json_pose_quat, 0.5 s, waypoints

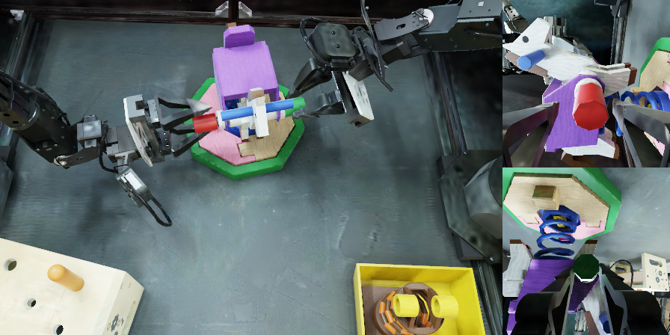R 121 -103 140, -11 73 -67, -97 -23 -9, 26. L 98 35 133, 20 -98 4, 2 -3 -100, 49. Camera -261 -11 699, 44 -4 -90, 1 -100 5
{"right": {"position": [0.121, -0.103, 0.140], "rotation": [0.283, -0.729, 0.551, 0.292], "gripper": 0.026}, "left": {"position": [0.098, 0.035, 0.133], "rotation": [0.079, -0.066, 0.691, -0.715], "gripper": 0.049}}

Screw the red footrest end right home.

{"right": {"position": [0.121, -0.103, 0.139], "rotation": [0.282, -0.730, 0.550, 0.291], "gripper": 0.000}, "left": {"position": [0.097, 0.036, 0.134], "rotation": [-0.274, -0.394, 0.572, -0.665], "gripper": 0.050}}
